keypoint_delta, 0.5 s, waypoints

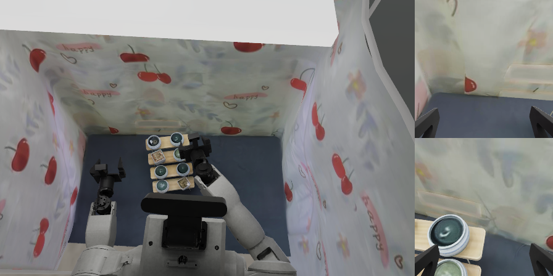R -56 1198 532, -27 44 86, 96 2 29, 89. L -410 1238 454, -7 20 98, 100 -1 8, 89. Camera 1486, 1 91 41, 100 -1 0

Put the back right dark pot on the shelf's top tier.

R565500497503493509514490503 L499501499506500501497500501
